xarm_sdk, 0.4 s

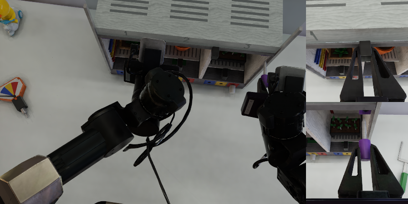R 383 -159 251, 84 4 -54, 5 -100 0, 14. L 416 83 264, 93 5 -38, 4 -100 -3, 14. Camera 147 42 855, 25 4 -97, 16 -99 0
right.set_servo_cartesian([383.2, -158.9, 251.1, -179.8, -57.1, 2.6])
right.set_gripper_position(126)
left.set_servo_cartesian([415.7, 82.7, 263.7, -175.9, -67.8, -1.5])
left.set_gripper_position(125)

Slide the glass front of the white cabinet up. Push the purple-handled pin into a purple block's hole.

right.set_servo_cartesian([386.0, -158.8, 251.4, -179.8, -57.1, 2.7])
right.set_gripper_position(0)
left.set_servo_cartesian([416.4, 82.5, 275.9, -179.1, -69.7, 1.7])
left.set_gripper_position(0)
